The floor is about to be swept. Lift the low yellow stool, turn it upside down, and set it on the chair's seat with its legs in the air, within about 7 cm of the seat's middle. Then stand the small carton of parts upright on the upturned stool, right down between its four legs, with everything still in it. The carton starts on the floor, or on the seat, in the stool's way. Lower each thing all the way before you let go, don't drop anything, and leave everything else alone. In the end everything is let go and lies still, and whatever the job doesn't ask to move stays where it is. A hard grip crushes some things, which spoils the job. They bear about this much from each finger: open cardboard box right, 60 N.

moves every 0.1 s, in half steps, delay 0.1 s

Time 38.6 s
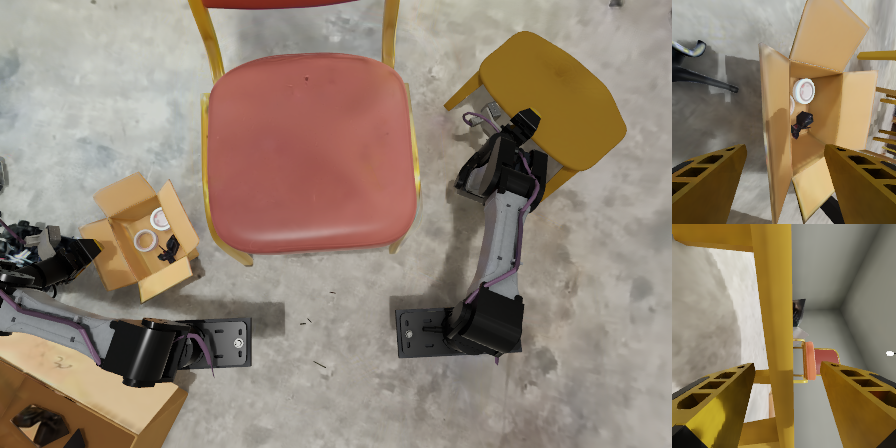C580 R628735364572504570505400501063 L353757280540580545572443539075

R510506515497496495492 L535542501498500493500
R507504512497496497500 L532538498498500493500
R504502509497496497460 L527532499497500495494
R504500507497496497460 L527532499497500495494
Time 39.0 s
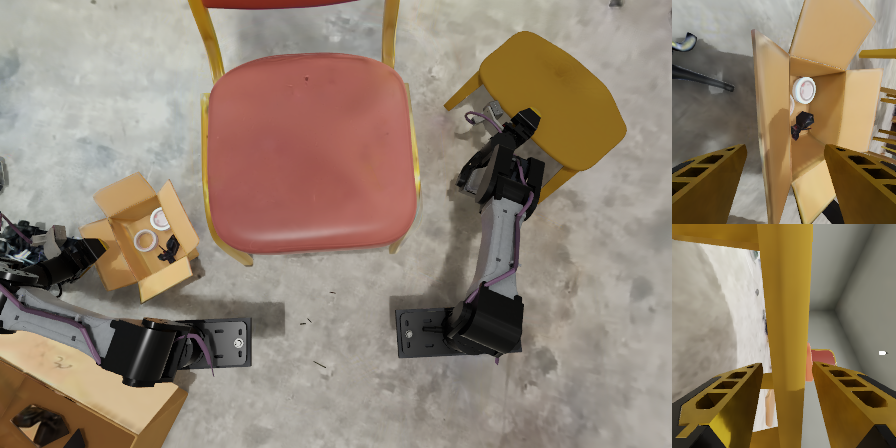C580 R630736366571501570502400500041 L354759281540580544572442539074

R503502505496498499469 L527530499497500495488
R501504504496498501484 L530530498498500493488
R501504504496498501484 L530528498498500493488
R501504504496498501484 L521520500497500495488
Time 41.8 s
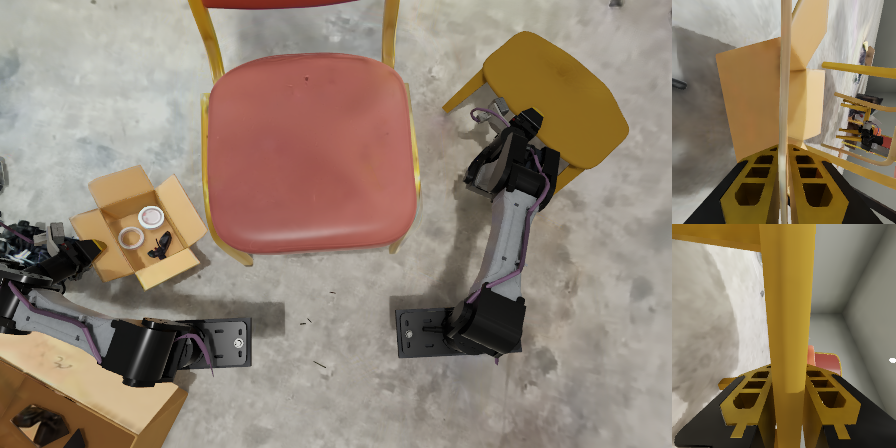C580 R632733366569508572506400506016 L361752284553564555554424536005

R497438503511504489490 L543426555527488462500
R498430506512504487490 L549420557526486457500
R500426508514504485490 L545416556526486457500
R500422508514504485490 L537414556526484459500
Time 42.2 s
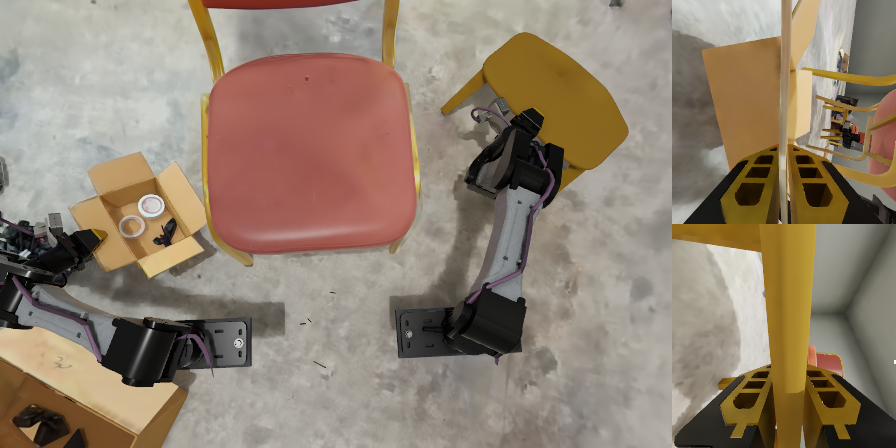C580 R631731365569511571508401508016 L365744291559552562544415529005

R501424511515504483490 L527426547520486466500
R503420511515504483490 L517430542518486472500
R503418513517504482490 L512432539518486474500
R503416513517504482490 L510430538517486476500
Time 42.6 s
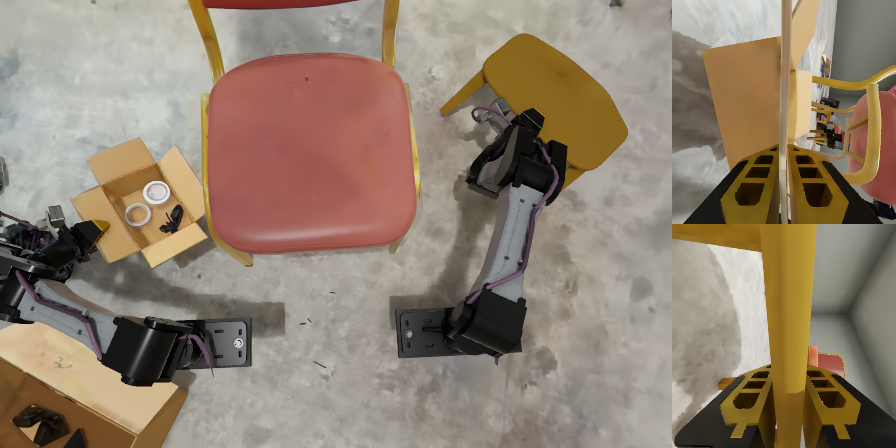C580 R631731364569513571509401509016 L369739296562542566535410524005

R504416516518504480490 L508430538515488475500
R504414516518504480490 L507434535515488477500
R504414516518504480490 L501434534514488481500
R504412516518504480490 L502440532512488480500
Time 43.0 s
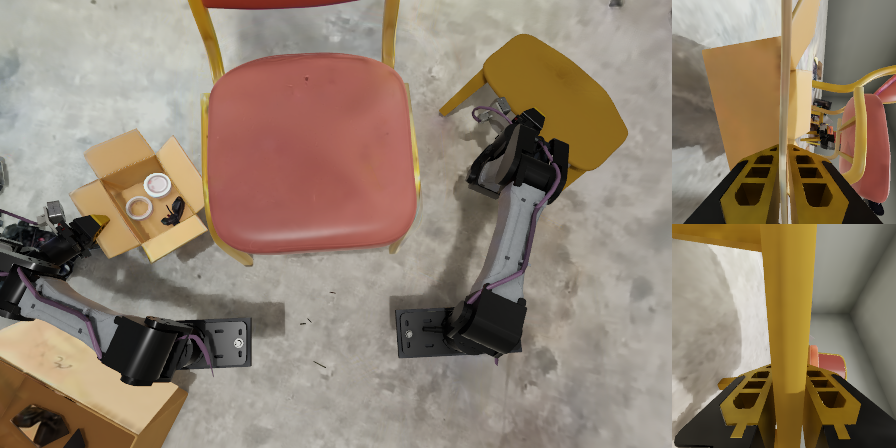C580 R631730364569514571510401510016 L370735299563537568531407521005

R504412516520504481490 L502440530512488480500
R505410518520504479490 L500440531512488480500
R505412518520504479490 L498442529511488482500
R505412518520504479490 L497446526511490484500
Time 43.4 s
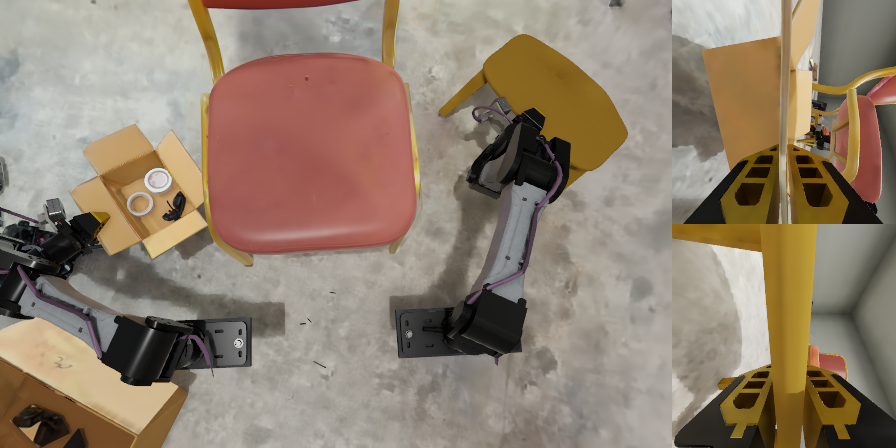C580 R631730364569515571511401510016 L371734300564533569528406520005

R505412518520504479490 L494450523510490486500
R505412518520504479490 L494452521508490488500
R503414518520504479490 L497458520508490486500
R504418516522504479490 L499460518506490485500
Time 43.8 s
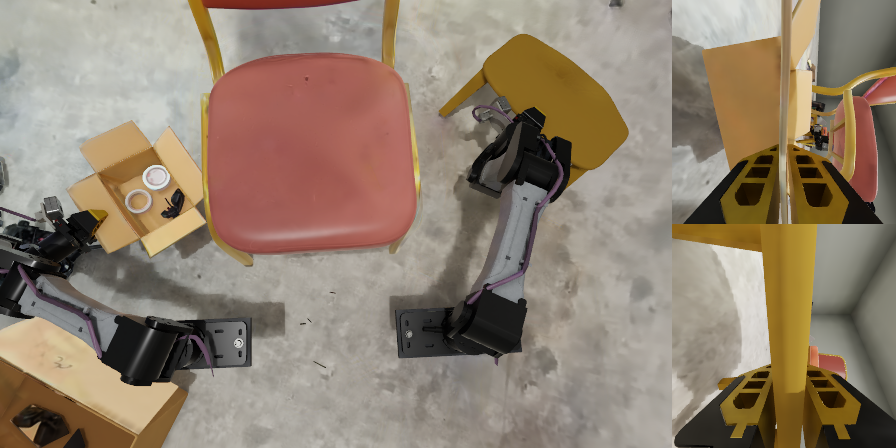C580 R630729364569515571510401511016 L371732301564532570527406519005

R507422512523504484490 L495464517507490489500
R511428507525504486490 L496472513505492491500
R512434503526506488490 L496480507504494495500
R512438503527506491490 L497490503
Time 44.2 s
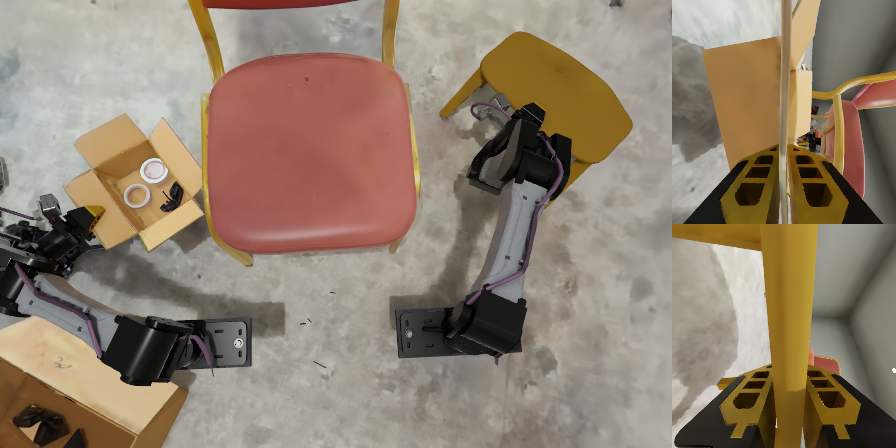C580 R630727366568514572506401514016 L371728303563527573522404518005

R510440503527504491490
R510440503527504493490
R507444504527502493490 L501504498
R504444507527500493490 L501504498
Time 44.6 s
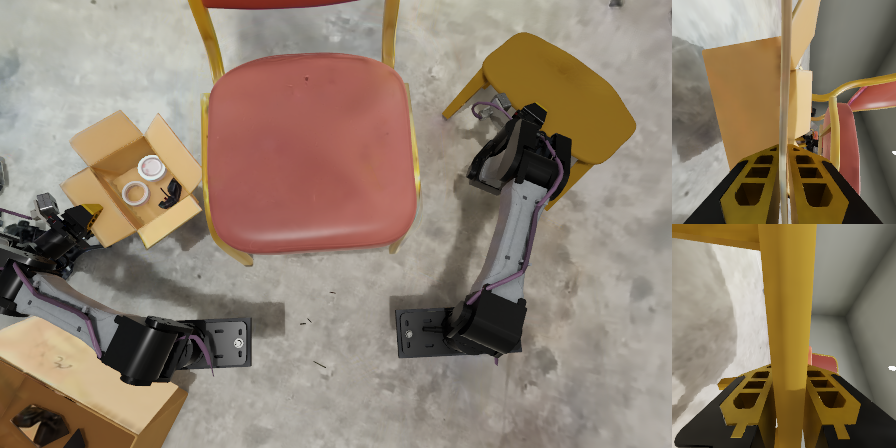C580 R630727365570513570505401514016 L370727303562526574520404517005

R502444509527498493490
R501446511526496495490
R499446512527496493490
R499446512527496493490
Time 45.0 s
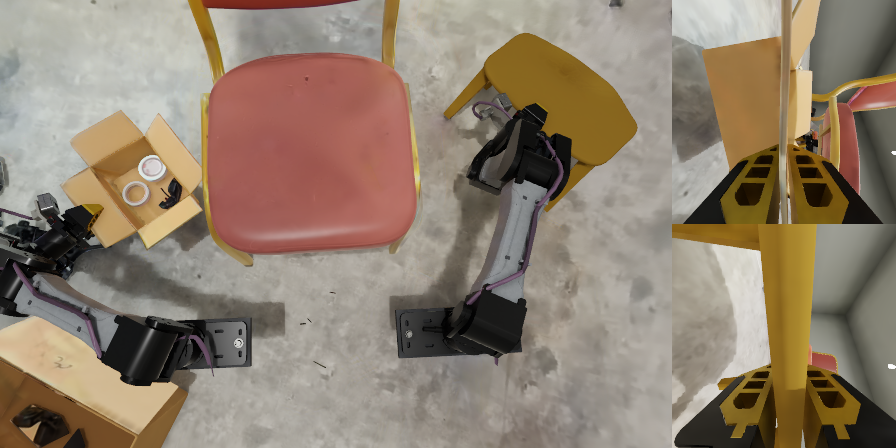C580 R631727365571513569504401514016 L371727303562526574520403517005

R499446512527496493490
R499446510525496492490
R499446510525498492490
R502446509523498492490
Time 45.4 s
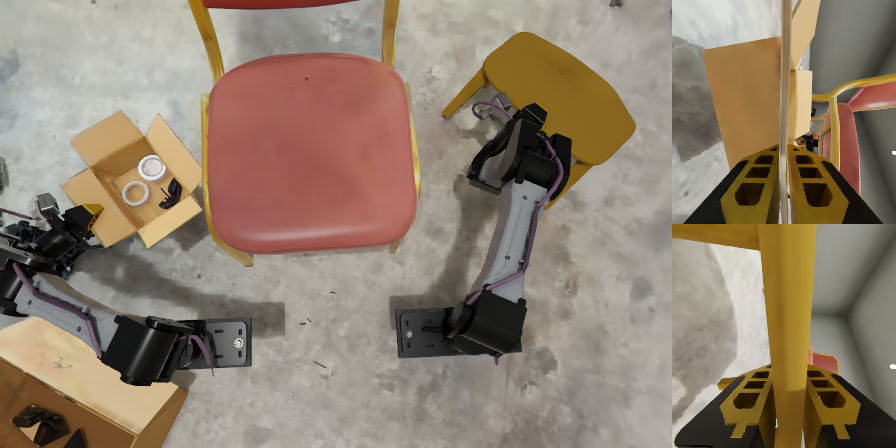C580 R631727365570513570506401513016 L371727303562526574520404517005

R502446507524500490490
R505446505522500489490
R503446505522500489490
R503450503521500491490
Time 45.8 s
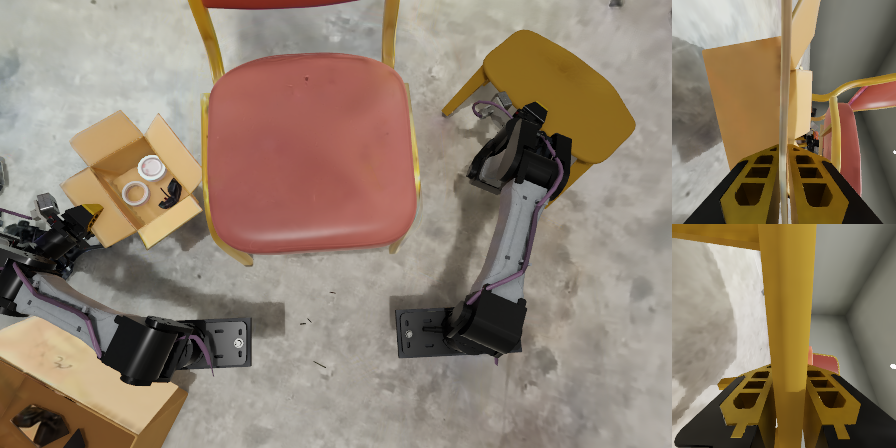C580 R630726366570512571506401512016 L370727303562526574521404517005

R501450502521500491490
R501450502521500491490
R502416507521500491490 L481476509501492498500
R505382512522500494490 L462452519503480497500
R510342517526496503490 L444414530505470495500
R510358517529496502490 L448426531509474498500
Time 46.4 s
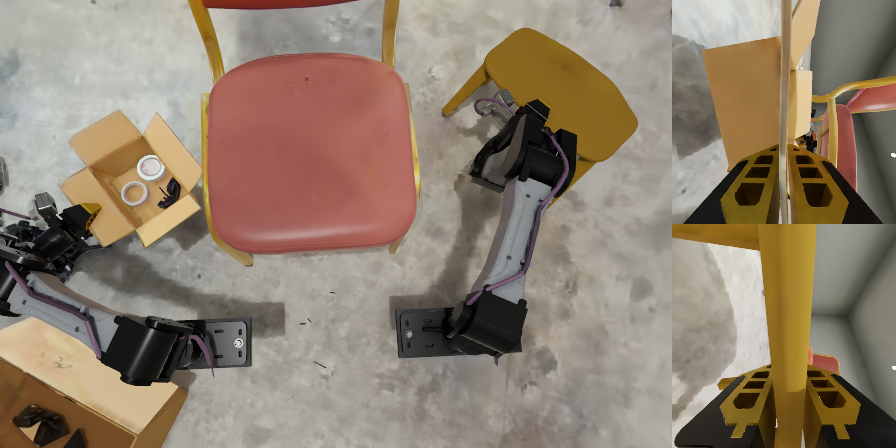C580 R631721366569514571507401513016 L370724304561527575518404520005

R509350521532492511490 L439412539513470499500
R509368513529490523490 L452404539514470495500
R506388502523486537490 L470386535510470486500
R507410498518486547490 L477368537513472489500
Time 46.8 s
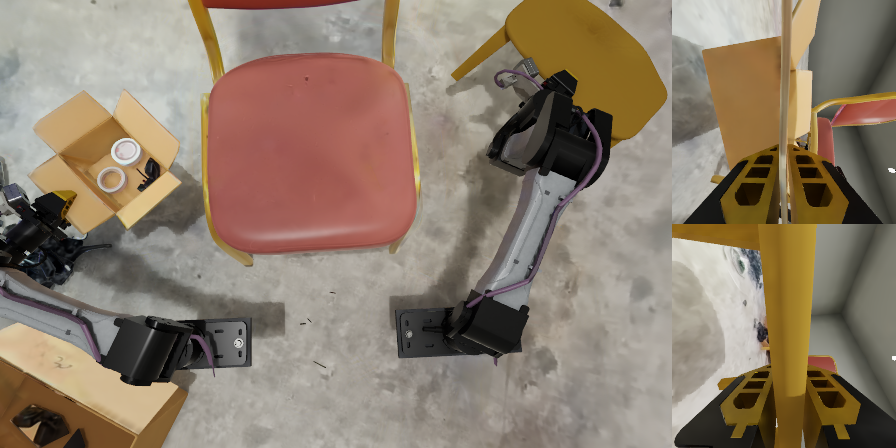C580 R632696371566507575512401498016 L364709307552526581514403521005

R504432499514484554490 L482358543516476494500
R497456495509482556490 L498358539516480496500
R492474492506482562490 L507364533516484496500
R485482488503480563490 L518368526516486496500
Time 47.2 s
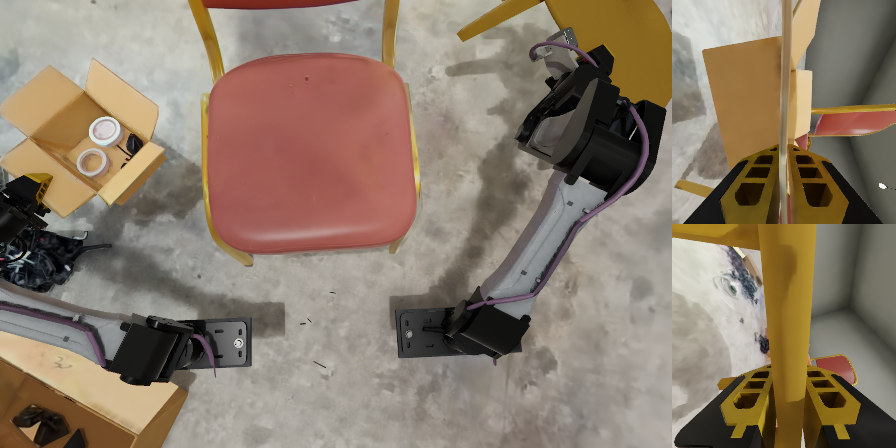C580 R635677372561508579529405487016 L365690310545525586509403523005

R483482485501482565490 L522368518515488498500
R482472483503482565490 L530368512515488500500
R482460481505482566490 L535366510514488502500
R479446478507482564490 L540368505513486506500
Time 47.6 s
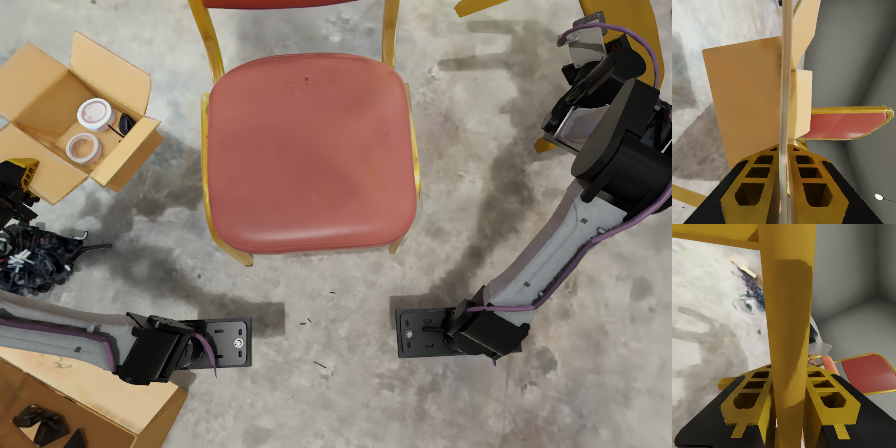C580 R635668371552518584553417485016 L372671310539525588506403525005

R476440475507482564490 L543370503512484508500
R471434471507482566490 L543380503512480509500
R465436470507480566490 L543388503509478511500
R460436464506480568490 L536402506509476513500
